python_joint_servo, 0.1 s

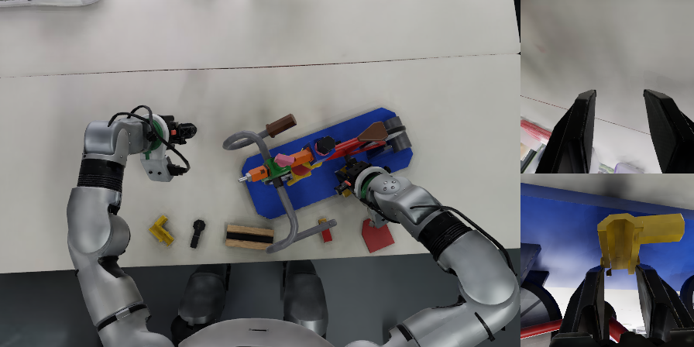R joints -82 -74 95 -5 -88 -29 -3, 310 -154 34, 40 31 -86, -62 79 1, 20. L joints -79 44 -60 57 93 -65 15, 379 154 46, 31 -38 -87, 11 92 -36, 32. Camera 176 -7 862, 15 2 -99, 3 -100 -1
right.servo_j([-1.425, -1.293, 1.666, -0.084, -1.534, -0.502, -0.046])
right.gripper.move(0.020)
left.servo_j([-1.382, 0.774, -1.053, 0.989, 1.622, -1.132, 0.266])
left.gripper.move(0.032)

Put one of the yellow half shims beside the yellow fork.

right.servo_j([-1.425, -1.293, 1.667, -0.084, -1.538, -0.501, -0.046])
right.gripper.move(0.000)
left.servo_j([-1.474, 0.742, -1.190, 0.992, 1.758, -1.216, 0.390])
